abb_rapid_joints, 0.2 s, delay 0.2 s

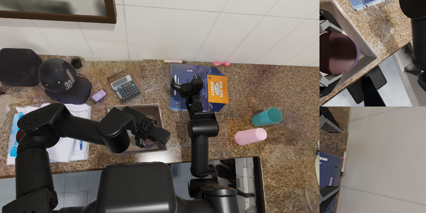R joints 0 -8 -1 -117 -8 41 6, 565 -228 172, 95 15 -26, 15 -99 -1, 107. L joints -64 25 -81 -135 0 74 -73, 261 -49 171, -17 -30 -94, -86 51 -1, 90. Camera 161 -7 992, 27 -11 -96, -3 -99 11
T_ROB_R: MoveAbsJ [-0.2,-8.1,-0.9,-117.1,-8.1,40.6,6.4], vmax, fine, tool0;
T_ROB_R: g_MoveTo 106.6;
T_ROB_L: MoveAbsJ [-63.7,24.9,-81.4,-134.6,-0.4,73.9,-73.2], vmax, fine, tool0;
T_ROB_L: g_MoveTo 89.7;

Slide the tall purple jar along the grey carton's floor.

T_ROB_L: MoveAbsJ [-62.6,25.6,-81.6,-134.4,-0.7,73.5,-72.4], vmax, fine, tool0;
T_ROB_L: g_MoveTo 101.3;
